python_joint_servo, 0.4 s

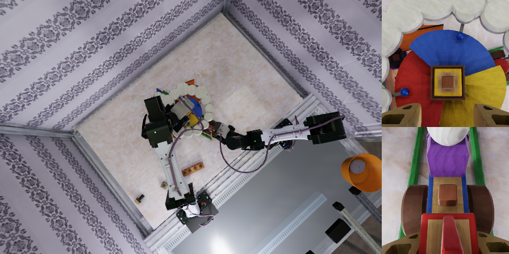R joints 59 86 30 12 29 25, 242 -47 52, 73 29 -62, 38 -93 1, 31. L joints -22 122 134 -82 30 57, 391 43 237, 6 -57 -82, -100 -9 -1, 40. Camera 259 98 950, 9 -6 -99, -65 -76 -1
right.servo_j([1.037, 1.498, 0.520, 0.203, 0.513, 0.438])
right.gripper.move(0.031)
left.servo_j([-0.378, 2.134, 2.331, -1.430, 0.527, 0.986])
left.gripper.move(0.040)

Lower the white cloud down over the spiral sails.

right.servo_j([1.039, 1.508, 0.520, 0.165, 0.509, 0.442])
right.gripper.move(0.000)
left.servo_j([-0.399, 2.098, 2.227, -1.342, 0.523, 0.951])
